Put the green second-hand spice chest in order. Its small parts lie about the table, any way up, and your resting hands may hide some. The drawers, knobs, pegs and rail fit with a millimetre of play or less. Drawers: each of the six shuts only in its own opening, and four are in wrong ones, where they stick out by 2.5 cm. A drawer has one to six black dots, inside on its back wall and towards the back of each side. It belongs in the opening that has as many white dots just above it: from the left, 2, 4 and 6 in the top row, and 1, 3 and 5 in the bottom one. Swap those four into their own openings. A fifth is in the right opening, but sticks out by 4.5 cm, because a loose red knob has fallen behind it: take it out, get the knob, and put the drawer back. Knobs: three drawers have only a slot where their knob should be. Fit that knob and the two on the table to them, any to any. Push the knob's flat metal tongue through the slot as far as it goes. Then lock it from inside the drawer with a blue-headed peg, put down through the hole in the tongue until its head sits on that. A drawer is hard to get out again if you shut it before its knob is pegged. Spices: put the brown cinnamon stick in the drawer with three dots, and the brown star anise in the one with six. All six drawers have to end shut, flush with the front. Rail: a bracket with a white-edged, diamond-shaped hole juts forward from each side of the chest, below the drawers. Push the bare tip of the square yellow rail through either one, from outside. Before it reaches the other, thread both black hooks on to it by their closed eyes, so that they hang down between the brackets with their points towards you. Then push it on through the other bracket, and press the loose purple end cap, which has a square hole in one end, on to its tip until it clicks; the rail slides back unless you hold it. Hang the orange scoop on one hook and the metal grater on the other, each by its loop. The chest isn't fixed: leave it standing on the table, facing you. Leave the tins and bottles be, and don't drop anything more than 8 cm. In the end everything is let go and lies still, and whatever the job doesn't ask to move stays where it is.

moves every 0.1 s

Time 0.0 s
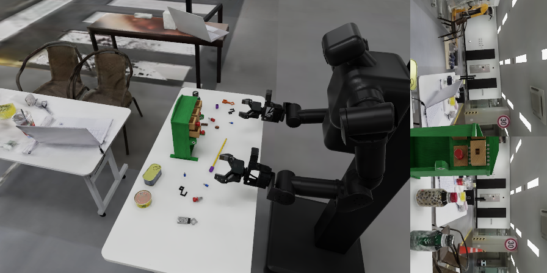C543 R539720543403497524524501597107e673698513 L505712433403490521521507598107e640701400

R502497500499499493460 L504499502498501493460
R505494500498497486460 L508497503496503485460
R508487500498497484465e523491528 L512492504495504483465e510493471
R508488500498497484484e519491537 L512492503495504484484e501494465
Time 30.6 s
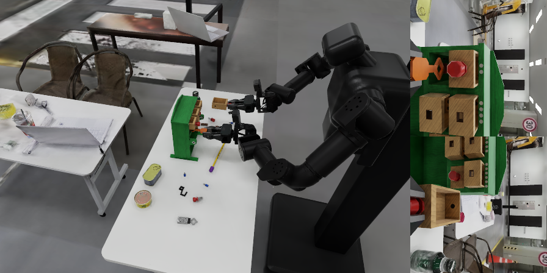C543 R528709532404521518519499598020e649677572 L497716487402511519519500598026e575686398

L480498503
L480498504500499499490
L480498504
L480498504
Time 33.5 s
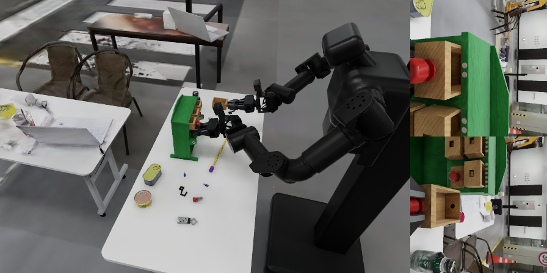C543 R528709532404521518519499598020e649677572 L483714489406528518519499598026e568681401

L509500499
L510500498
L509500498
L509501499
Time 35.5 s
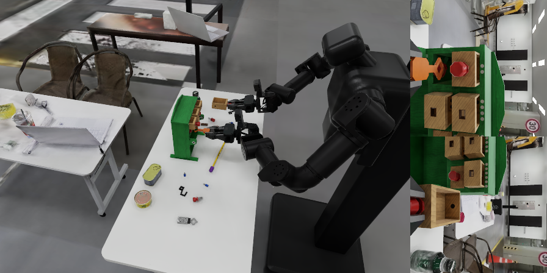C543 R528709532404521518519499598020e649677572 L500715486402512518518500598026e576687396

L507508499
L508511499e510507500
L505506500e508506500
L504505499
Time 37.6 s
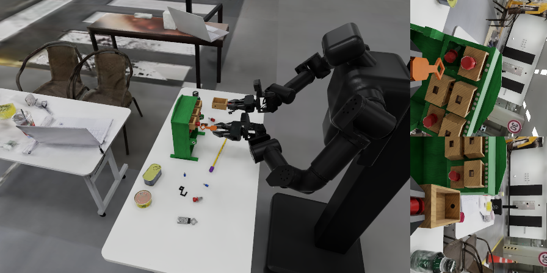C543 R528709532404521518519499598020e649677572 L509715490404513524517459590026e586693399

L501507496551491486490e546524529
L501506497551491486490e544519530
L501506495551490486490
L501504497551491486490
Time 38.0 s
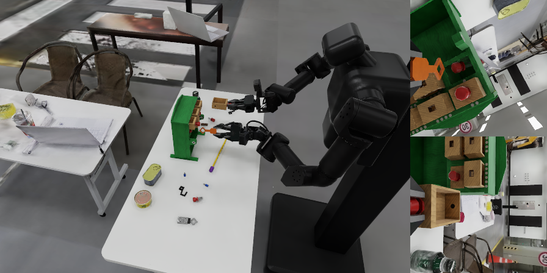C543 R528709532404521518519499598020e649677572 L509716490404514523496407537025e601700410

L501501498552491486490
L497497500530495491490
L493496502508499496490e490498500
L491496503e479496495
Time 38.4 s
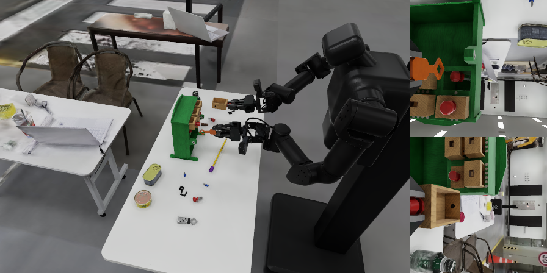C543 R528709532404521518519499598020e649677572 L508716490404516523484401502025e606701414

L492492505500502501490
L494495506
L494497504500502499490
L494497505e483495497
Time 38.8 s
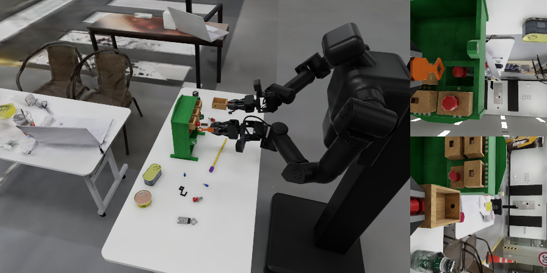C543 R528709532404521518519499598020e649677572 L505715492405517525483401502025e602700414

L494496503e482495497
L496494503
L498498502
hold
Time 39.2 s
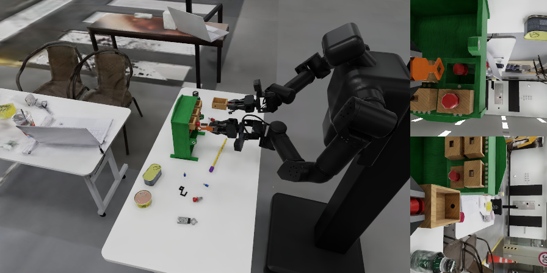C543 R528709532404521518519499598020e649677572 L504713493405517525484401502025e598699414

hold
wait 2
L496500500
L493500501
L491499501
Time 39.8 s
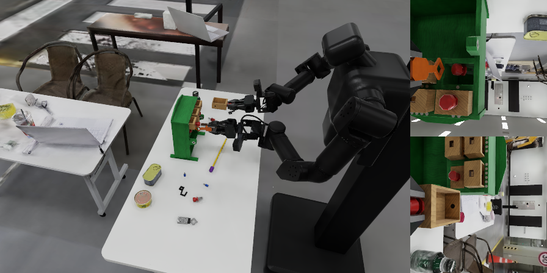C543 R528709532404521518519499598020e649677572 L503714493405517525483401503025e596699414

L491498502e487495501
L491499502e485494501
L490497502499500500490
L492499501
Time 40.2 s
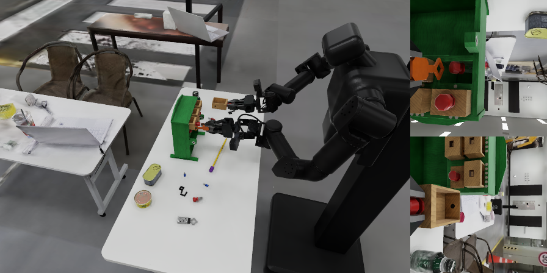C543 R528709532404521518519499598020e649677572 L499713494405517525483401503025e592697415

L493499501
L494500501
L494499501
L494499501e488494500
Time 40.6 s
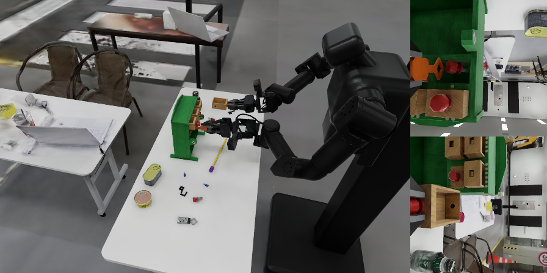C543 R528709532404521518519499598020e649677572 L497714494405518525482402503025e591696415

L495499502e487494500
L496497500
L499499498
L501501496
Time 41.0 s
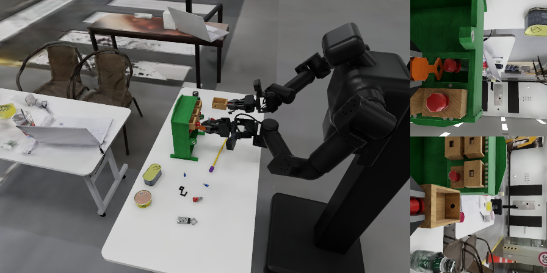C543 R528709532404521518519499598020e649677572 L496713494405517525483402503026e588695415

L502500496
L502500496e494497495
L501500496e492497495
L500498498
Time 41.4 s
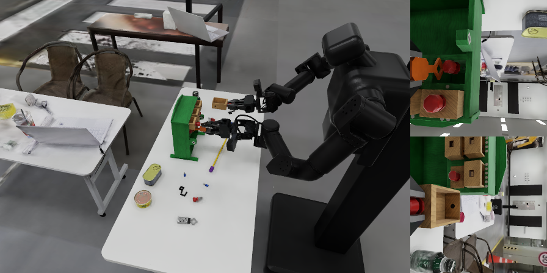C543 R528709532404521518519499598020e649677572 L496714492405518525483402503026e586694413

L501499497
L501500496
L501500496
L501500498
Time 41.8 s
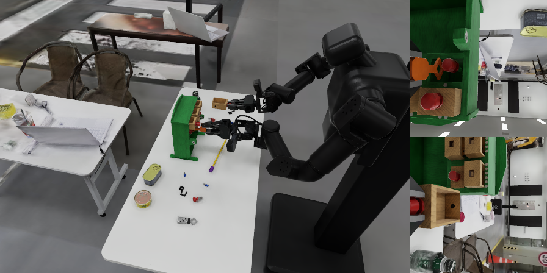C543 R528709532404521518519499598020e649677572 L496713491405517525483402503026e586694411

hold
L503500501
L504500502
L511501501e498499498
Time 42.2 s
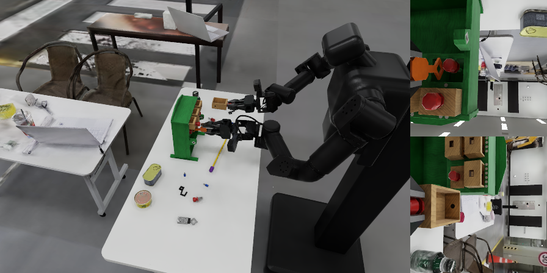C543 R528709532404521518519499598020e649677572 L498713491405517525483402503026e587694411

L516500499e500500496
L516499499
L509500499
L507501499
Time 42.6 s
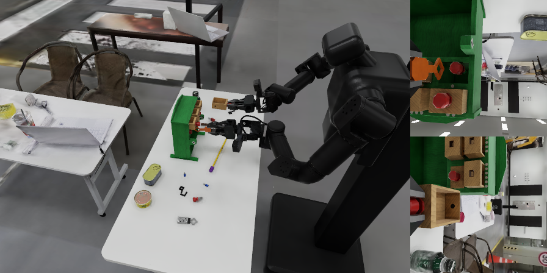C543 R528709532404521518519499598020e649677572 L502713491405517525483402503026e587695410

L507500498
L509500498
L509501498
L508501499
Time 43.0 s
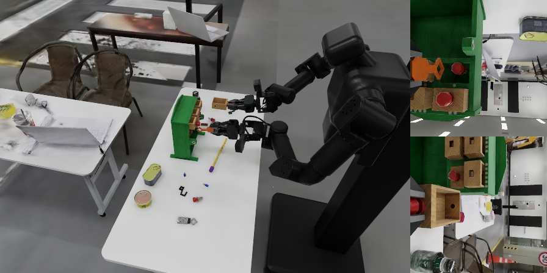C543 R528709532404521518519499598020e649677572 L505713490405517525483401503026e588695409

L508501499
L505500499
L502500499
Le505502501
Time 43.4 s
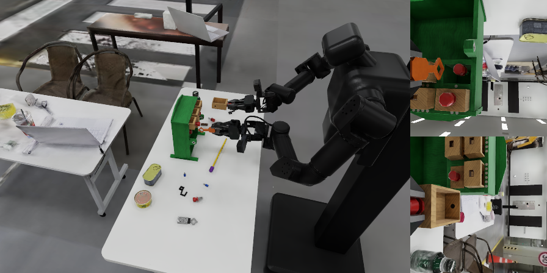C543 R528709532404521518519499598020e649677572 L507713490405517525483402503026e588696409

Le505502501
L501502500
hold
hold
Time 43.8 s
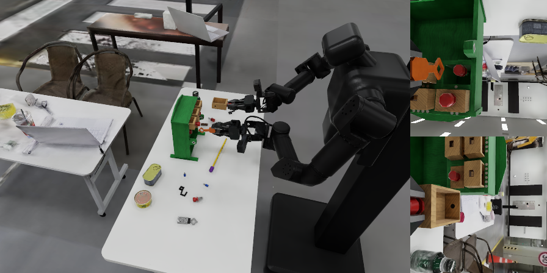C543 R528709532404521518519499598020e649677572 L507713490405518525483402503026e590696408

hold
hold
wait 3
L500500500478504506490
L500500500456508512490
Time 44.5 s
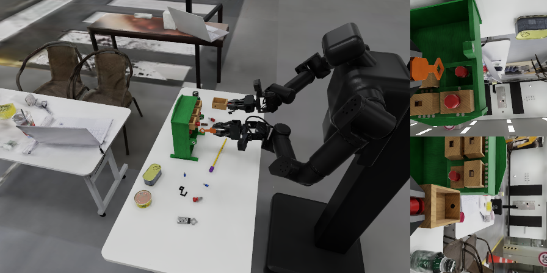C543 R528709532404521518519499598020e649677572 L508714490405520525483402514026e587695409

L496496500446511517490
L496495501445511518490e462470487
L495496500443512518490e469472480
L495501494445509516490
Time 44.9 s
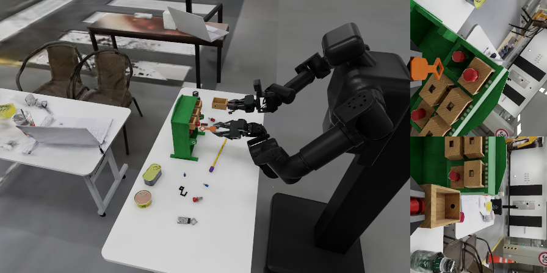C543 R528709532404521518519499598020e649677572 L508715490405519524512449585026e569682404

L508503497466509510490
L523510501485509503490
L529518501492507498490e506505487
L526521501492507498490e509508489
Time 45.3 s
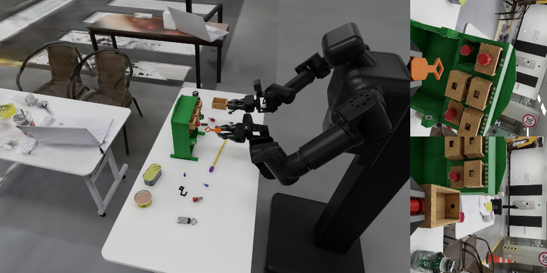C543 R528709532404521518519499598020e649677572 L516719491407521530524473593026e566678399

L526525501493507498490
L524524501493507498490
L525525502492507498490
L525526503492507498490
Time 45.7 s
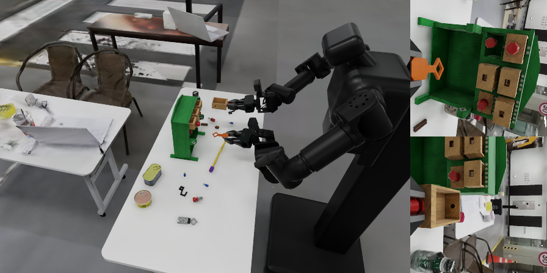C543 R528709532404521518519499598020e649677572 L524727491410526536531481593026e568679397

L524526503492507498490
L524526504492507499490e510509497
L524527503492508499490e511510497
L523527502493506498490
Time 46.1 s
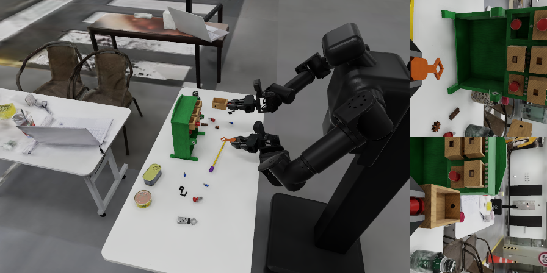C543 R528709532404521518519499598020e649677572 L535739493415533542542491591026e571683397

L519524501493506498490
L518522503494506498490
L515519502495505499490
L513516502495504499490
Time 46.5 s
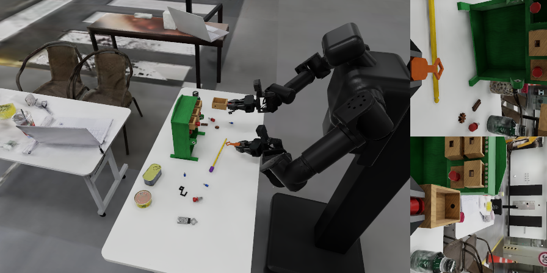C543 R528709532404521518519499598020e649677572 L541747494419537545548498588026e572684398

L511513501496503499490
L506511501
L503510500
L501509500
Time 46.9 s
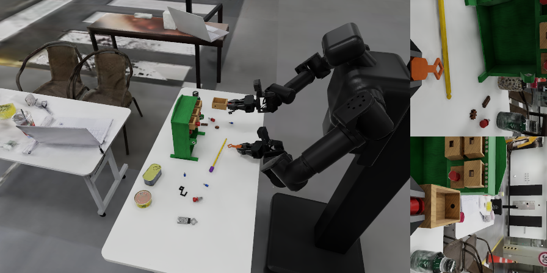C543 R528709532404521518519499598020e649677572 L543751494420539546550500587026e573685399

L501507500
L501507500e507506498
L500507500e508506498
L500506498
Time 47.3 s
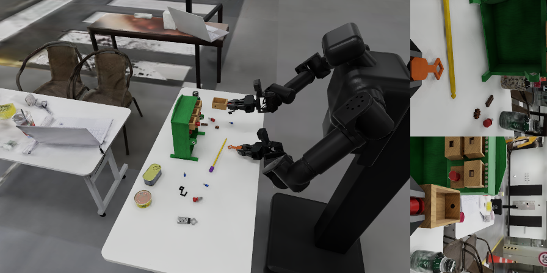C543 R528709532404521518519499598020e649677572 L543754494420539546550500587026e576687399

L500504498
L500502500500500500515
L500501500500500500515
L500500501501500500513
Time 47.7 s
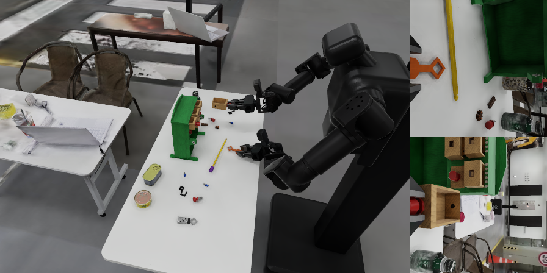C543 R528709532404521518519499598020e649677572 L543755494420539545550500587036e576688399

hold
hold
hold
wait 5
L500488500
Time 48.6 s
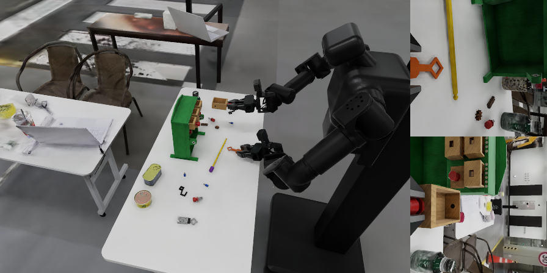C543 R528709532404521518519499598020e649677572 L543754494420539546550499587039e576687399

L500476500
L484466498500496502488
L469463496501492504488
L457463496502491505491
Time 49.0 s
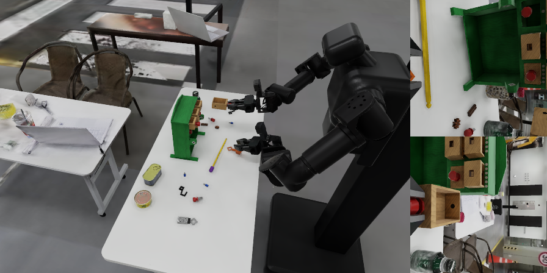C543 R528709532404521518519499598020e649677572 L536741493416536541544500590029e571683397

L454467495501490505500
L457473495501491505500e497496498
L463478497501492505500e500500499
L468484494501492503500
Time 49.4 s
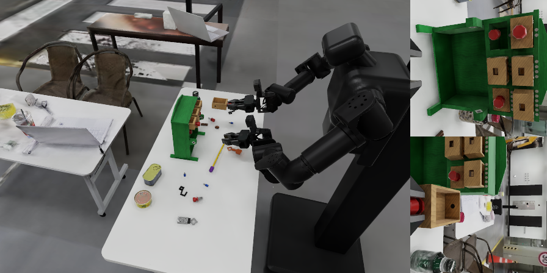C543 R528709532404521518519499598020e649677572 L520731492410530531533501595027e569681397

L468484495501493503500
L466482496501493503500
L467482496500493504500
L467482496500493504500
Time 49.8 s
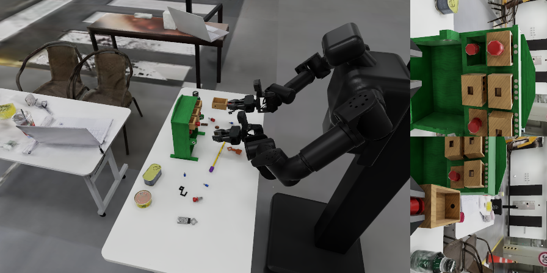C543 R528709532404521518519499598020e649677572 L508724490406525523524501597027e567679399

L467483495501493503500e500500506
L469484496501493503500e501502505
L481491497501496502500
L485493498500497502500
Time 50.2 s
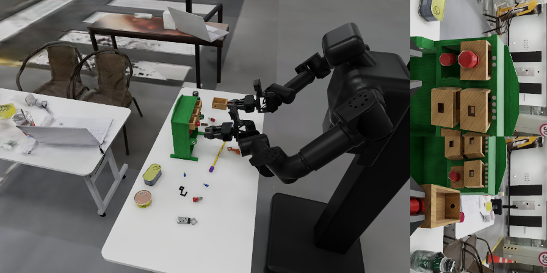C543 R528709532404521518519499598020e649677572 L498719489404521516517500599027e566679402

L484493497500496501500
L484492498500496501500
L487494498500497501500
L489495498
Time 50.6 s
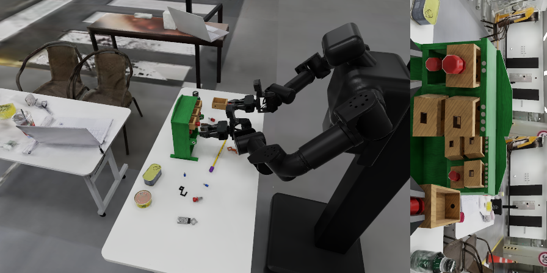C543 R528709532404521518519499598020e649677572 L492716489403520512512500599027e566678404

L491496498500498501500
L492496498e503503502
L493497499500498501500e503504502
L493498498
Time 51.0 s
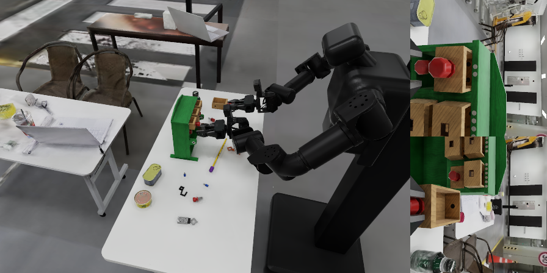C543 R528709532404521518519499598020e649677572 L489715488402518510510500599027e566678405

L494498499
L496499499
L498500499
hold
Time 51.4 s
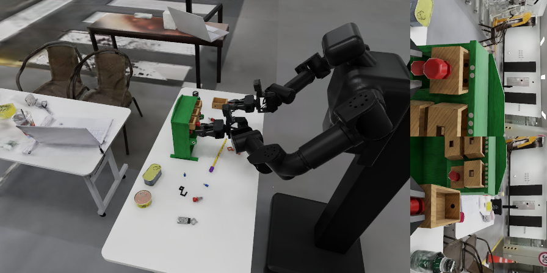C543 R528709532404521518519499598020e649677572 L488714488402518510510500600027e566678406

hold
L493502500500498505507
L488504500501497509507
L490507501501497508505
L492507500500497506500
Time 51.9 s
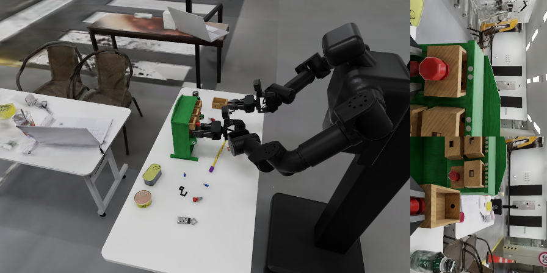C543 R528709532404521518519499598020e649677572 L484715488401509507507499600033e568680411

L495504500500498504500
L496502499
L495501500
L494500500
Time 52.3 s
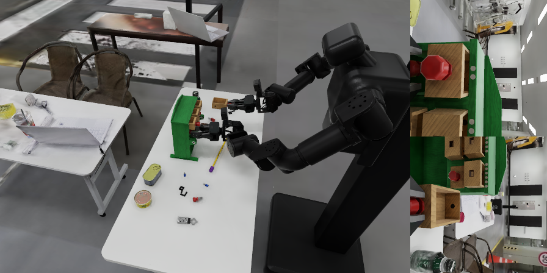C543 R528709532404521518519499598020e649677572 L482716488400505505505500600033e569681415

L494500500
L494500500
L495499500
L497499500500500500466
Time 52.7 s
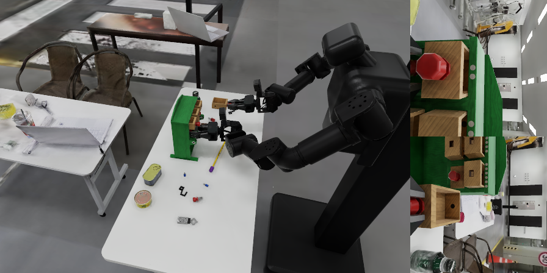C543 R528709532404521518519499598020e649677572 L480716489400506505505500600028e569681416

L499499499500500500466
L500500499500500500478
L500500499500500500482
L500500499500500500481
L500500499500500500482
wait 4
L500499500
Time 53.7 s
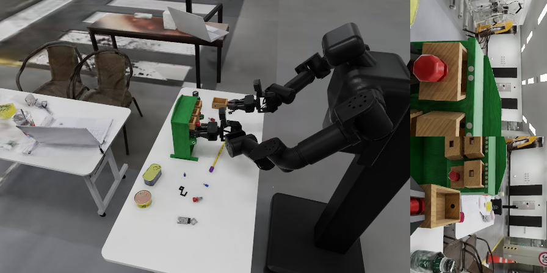C543 R528709532404521518519499598020e649677572 L480716488400505506506500600019e569681415

L501498500
L510499498
L518500497
L514501499
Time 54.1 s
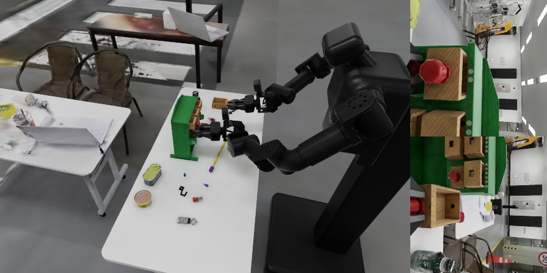C543 R528709532404521518519499598020e649677572 L484715488400505505505499600019e569681413

L513501499
L514500497
L515501498
L509501499
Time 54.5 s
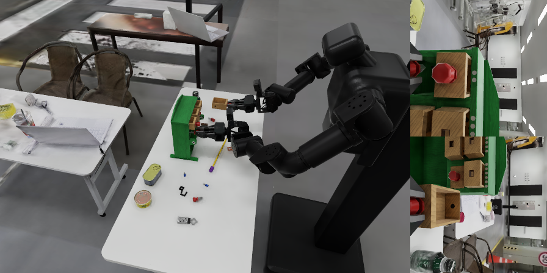C543 R528709532404521518519499598020e649677572 L489715487400505505505499600019e569682410

L507500500
L507500499e506506495
L509501499e507507495
L508502497
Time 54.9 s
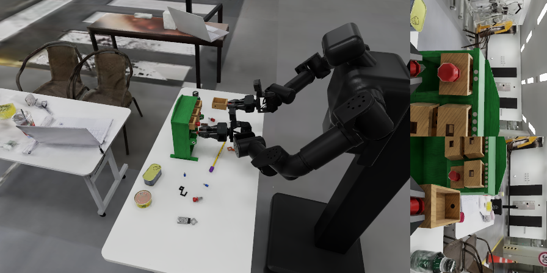C543 R528709532404521518519499598020e649677572 L492715486400505506506500600019e571683408

L508500498
L507500499
L505501499
L502501499
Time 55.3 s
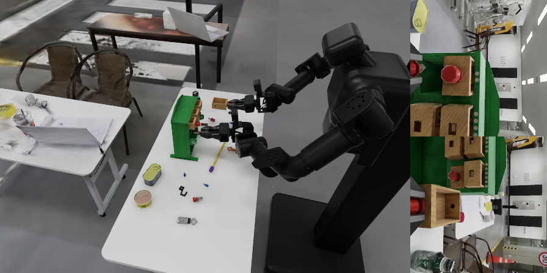C543 R528709532404521518519499598020e649677572 L494715486400506506506499600019e571683407

hold
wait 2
L510512498499505498490
L518524496498511496490
L516524495498510496490
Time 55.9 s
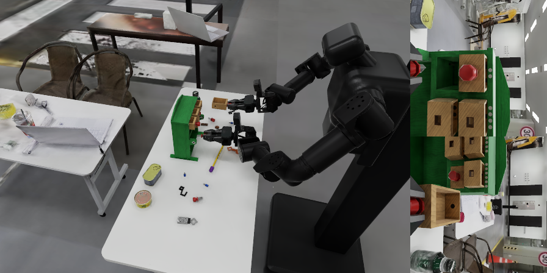C543 R528709532404521518519499598020e649677572 L498721485401509514515501599019e572684402

L511526496499510496490
L509530498499512495490
L507530494498509496490
L505529495499509496490e511507490
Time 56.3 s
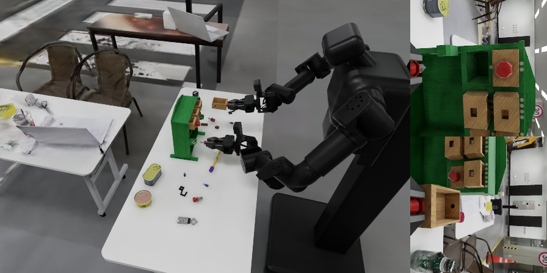C543 R528709532404521518519499598020e649677572 L501731485406514530530501595019e574686397

L505533497499512495490e512508491
L503530493498508496490
L501526493498507497490
L501523498499508497490
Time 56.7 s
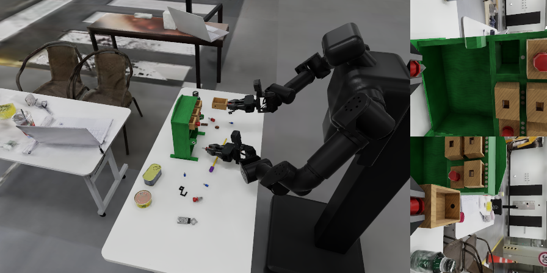C543 R528709532404521518519499598020e649677572 L503742484412520542543501590019e577688394

L501523496499507497490
L501518497499505498490
L501513498499504498490
L501510500
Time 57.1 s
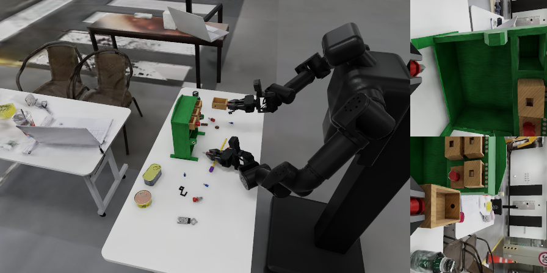C543 R528709532404521518519499598020e649677572 L503749483416523548550501587019e578688395

L500508499
L500508500
L500507500
L500506500
